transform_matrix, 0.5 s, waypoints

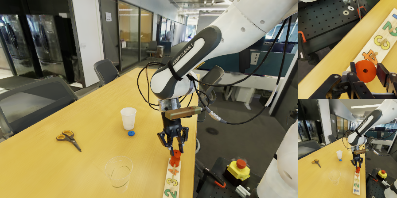R 322 32 81, -45 20 -87, 41 91 0, 37. Camera 118 447 532, 60 -67 -44, -73 -68 4
matrix: -0.790 0.414 -0.452 0.322 0.360 0.910 0.203 0.032 0.496 -0.002 -0.869 0.081; gripper: 0.037

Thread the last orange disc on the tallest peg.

matrix: -0.788 0.413 -0.456 0.320 0.359 0.911 0.204 0.032 0.500 -0.003 -0.866 0.087; gripper: 0.001
